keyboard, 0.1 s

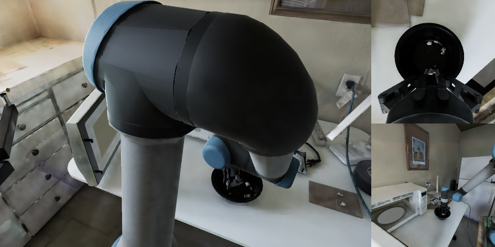R 154 667 544, 0 100 -1, 28 -1 -96, 23. Camera 728, 0 60 80, 100 -1 0

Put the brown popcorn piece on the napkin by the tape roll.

> d3 r3 x1
